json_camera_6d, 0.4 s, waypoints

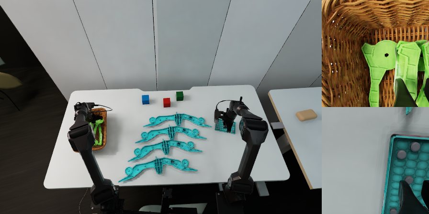R 416 119 1184, 2 56 83, 18 -81 55, 21. L -452 101 1189, -10 44 89, 99 -3 13, 26. Camera 1095, -2 -56 -83
{"right": {"position": [0.416, 0.119, 1.184], "rotation": [-0.983, -0.139, 0.120, 0.182, -0.814, 0.551], "gripper": 0.021}, "left": {"position": [-0.452, 0.101, 1.189], "rotation": [-0.080, -0.896, 0.437, 0.991, -0.026, 0.128], "gripper": 0.026}}

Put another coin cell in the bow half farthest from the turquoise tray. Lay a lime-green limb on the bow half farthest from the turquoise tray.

{"right": {"position": [0.418, 0.128, 1.198], "rotation": [-0.983, -0.140, 0.123, 0.184, -0.820, 0.541], "gripper": 0.021}, "left": {"position": [-0.454, 0.105, 1.201], "rotation": [-0.080, -0.897, 0.434, 0.991, -0.026, 0.128], "gripper": 0.026}}
